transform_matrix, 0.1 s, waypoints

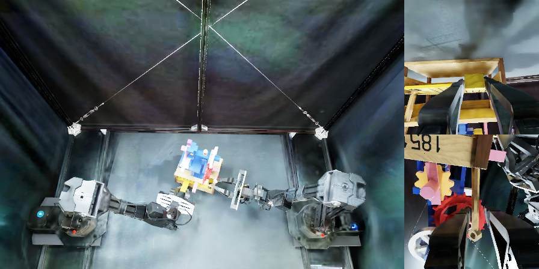R 122 -63 154, 29 95 -13, -95 27 -17, 17. L 124 64 49, 67 -22 -71, 31 95 0, 24. Camera -214 21 1231, 45 -3 -89, 0 -100 3
right matrix: 0.127 -0.948 0.290 0.122 -0.171 0.267 0.948 -0.063 -0.977 -0.170 -0.128 0.154; gripper: 0.017
left matrix: -0.678 0.307 0.668 0.124 0.216 0.952 -0.217 0.064 -0.703 -0.003 -0.712 0.049; gripper: 0.024

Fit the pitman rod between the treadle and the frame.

right matrix: 0.132 -0.948 0.290 0.126 -0.176 0.265 0.948 -0.063 -0.975 -0.176 -0.132 0.155; gripper: 0.000
left matrix: -0.673 0.299 0.677 0.125 0.214 0.954 -0.208 0.064 -0.708 0.005 -0.706 0.049; gripper: 0.013
